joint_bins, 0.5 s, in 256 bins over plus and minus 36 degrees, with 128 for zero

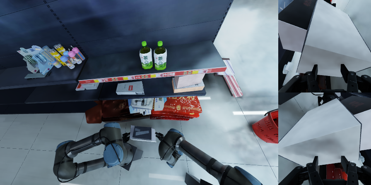R joints -21 -211 -76 93 97 -75, 276 151 218, 20 95 -23, 33 15 93, 61. L joints 40 -188 -114 -41 73 245, 161 440 218, 80 -53 -29, -42 -13 -90, 60. Camera 121 39 1493, 42 35 -84, 38 -90 -19

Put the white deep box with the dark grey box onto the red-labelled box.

136 136 114 133 116 130 175 117 140 123 121 123 126 174
